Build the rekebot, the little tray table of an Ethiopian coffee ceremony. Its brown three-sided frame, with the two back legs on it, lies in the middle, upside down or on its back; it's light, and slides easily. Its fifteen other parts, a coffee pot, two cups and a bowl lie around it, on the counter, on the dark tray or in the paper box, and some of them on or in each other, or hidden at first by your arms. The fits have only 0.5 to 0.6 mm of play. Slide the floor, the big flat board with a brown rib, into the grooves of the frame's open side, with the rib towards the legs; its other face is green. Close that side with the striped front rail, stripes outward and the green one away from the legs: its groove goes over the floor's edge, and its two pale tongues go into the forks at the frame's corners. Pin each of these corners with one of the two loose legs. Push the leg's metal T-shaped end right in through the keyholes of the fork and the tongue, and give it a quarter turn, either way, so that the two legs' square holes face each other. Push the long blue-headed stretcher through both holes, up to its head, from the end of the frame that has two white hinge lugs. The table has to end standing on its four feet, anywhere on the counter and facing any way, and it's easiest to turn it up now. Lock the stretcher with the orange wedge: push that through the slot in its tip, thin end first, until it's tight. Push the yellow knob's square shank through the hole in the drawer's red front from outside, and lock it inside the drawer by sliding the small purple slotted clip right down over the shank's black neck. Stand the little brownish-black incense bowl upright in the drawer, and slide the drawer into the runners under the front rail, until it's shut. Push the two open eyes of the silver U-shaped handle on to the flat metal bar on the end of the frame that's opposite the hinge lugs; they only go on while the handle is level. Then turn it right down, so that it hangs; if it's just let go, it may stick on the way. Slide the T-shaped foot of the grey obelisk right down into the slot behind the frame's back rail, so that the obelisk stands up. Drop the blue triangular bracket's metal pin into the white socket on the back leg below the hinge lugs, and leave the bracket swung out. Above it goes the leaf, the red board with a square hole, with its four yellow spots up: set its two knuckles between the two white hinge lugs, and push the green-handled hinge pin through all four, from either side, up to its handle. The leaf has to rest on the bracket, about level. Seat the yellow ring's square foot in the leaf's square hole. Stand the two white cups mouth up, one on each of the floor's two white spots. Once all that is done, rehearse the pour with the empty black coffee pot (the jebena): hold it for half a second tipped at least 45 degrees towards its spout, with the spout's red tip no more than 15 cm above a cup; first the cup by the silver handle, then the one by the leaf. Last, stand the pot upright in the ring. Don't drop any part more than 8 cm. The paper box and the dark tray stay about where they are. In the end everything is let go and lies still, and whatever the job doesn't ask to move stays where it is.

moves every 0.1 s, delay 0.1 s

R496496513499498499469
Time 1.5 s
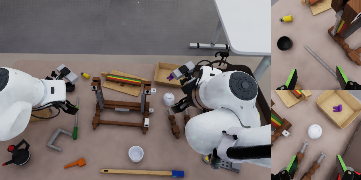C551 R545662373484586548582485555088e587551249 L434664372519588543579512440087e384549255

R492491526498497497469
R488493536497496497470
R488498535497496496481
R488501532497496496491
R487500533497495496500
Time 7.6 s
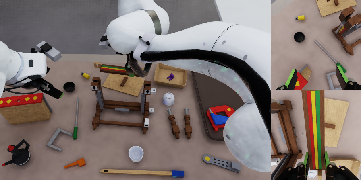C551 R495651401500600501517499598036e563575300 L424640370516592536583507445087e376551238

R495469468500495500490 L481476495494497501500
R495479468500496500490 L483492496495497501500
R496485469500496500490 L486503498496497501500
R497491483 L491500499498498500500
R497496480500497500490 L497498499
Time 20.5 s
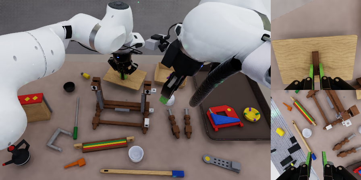C551 R521624347469594487553528580028e589551245 L485672414501600502593500463014e418585313

R508495508493506509500 L511466512501506496490
R507497505496503505500 L504477506500503498490
R503497503496503504500 L507481500500504498490
R504496505494504506500 L511477497501506497490
R509495508493505509500 L513464497502507496490
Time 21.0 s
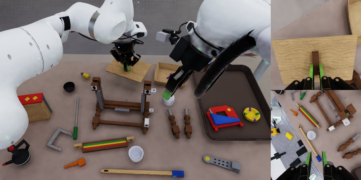C551 R523622350457588481555542572028e590551248 L490659417506600504589496455014e418586314

R507497506496503505500 L505476497501504498490
R503497503496503505500 L506483492501504497490
R504496504493504506500 L509480486501506496490
R510496508492505508500 L511468481502507496490
R507497506495503505500 L505478487501504498490
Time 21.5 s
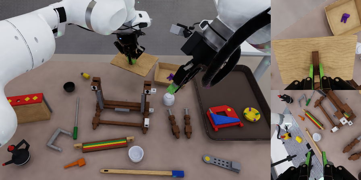C551 R527620353445580476554556562028e590551252 L495645413513599507583492445014e416580310

R503496503495503505500 L506487486501504498490
R504495504493504506500 L508486481502506497490
R509496508492504507500 L510475473503506497490
R506498506495502504500 L504482481502503498490
R504497504495502504500 L505490482501504498490
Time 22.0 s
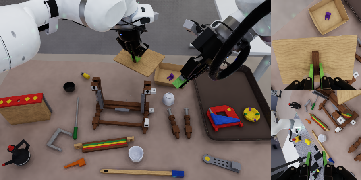C551 R530618356435570471551568552028e590552257 L499634403518598509578491438014e412570301

R505496505493504506500 L508491478502505497490
R509496508491505508500 L509481468503505497490
R506499506494502505500 L503485478502503499490
R504497504494501504500 L504493480501503499490
R505496505492503505500 L507495477501504498490
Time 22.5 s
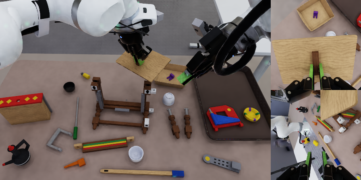C551 R533617359427560468546579541028e590553263 L502627392522597511573491433014e408562292

R509497508491504507500 L509488465502505497490
R506499505494502505500 L503489476502503498490
R502498503494501504500 L503495479502503499490
R503498504492502505500 L506499474501504499490
R506500507491503507500 L508494463502504498490
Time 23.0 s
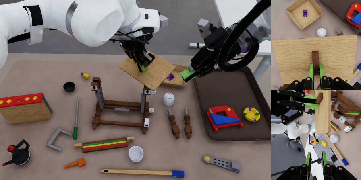C551 R536615361420548464540588527028e590554269 L505624379526596512568491427014e405557283

R505501505494502505500 L503493475502502498490
R495501499496501503500 L502499480501502498490
R490502496496501502500 L505502478501503499490
R490505496495501503500 L506499473502503499490
R493505499496501503500 L503497477
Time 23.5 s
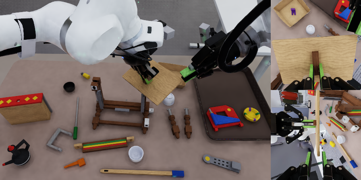C551 R535616362415537462533593517028e589555274 L508622364529595513564491424014e401553274

R496502500498501502500 L500500489
R498501499 L502504492500501499490
L503503491
L503503489501502499490
L502502492
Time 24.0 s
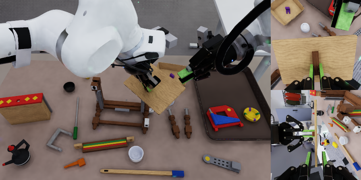C551 R533617362414534462530594514028e589556275 L509623358530594514563491423014e399552269

L502502493
L502502493
L503501493
L502501494501501500490
L501501497
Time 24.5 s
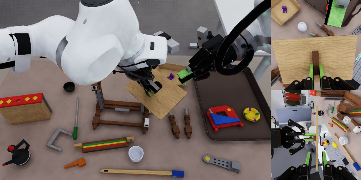C551 R533617362414534462531594514028e589555275 L510624354531594514562491422014e398551268

hold
hold
hold
R494503497499499499500
R489506494
R490505495
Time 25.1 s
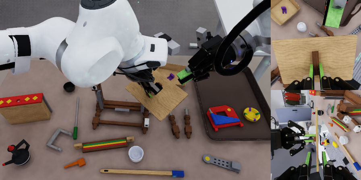C551 R532618361414534461531594514028e589555275 L510624354531594514561492421014e398551267

R493504496
R494502497
R491504496500499500500
R492504497
R496501499
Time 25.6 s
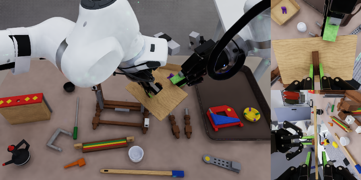C551 R527620359415535460532594514028e588555273 L510624354531594514561492421014e398551267

R497502499
R495502498
R493502497
R495501498
R498500499500501500472
